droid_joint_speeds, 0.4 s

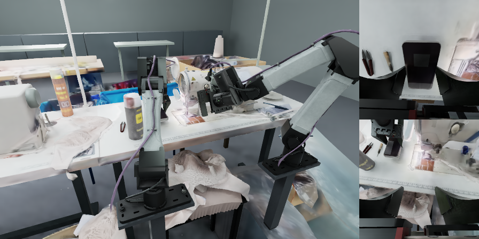R joints 49 70 33 5 37 20, 285 -59 129, 90 12 -42, 14 -99 1, 86. L joints -16 143 131 -57 -7 -17, 520 107 47, 37 1 -93, 3 -100 0, 76. Camera -394 322 480, 83 -31 -46, -35 -94 0

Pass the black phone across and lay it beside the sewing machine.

[-0.03, -0.11, 0.01, -0.17, -0.04, 0.02, 0.00, 0.00, 0.03, -0.01, 0.03, 0.01, 0.00, 0.59]
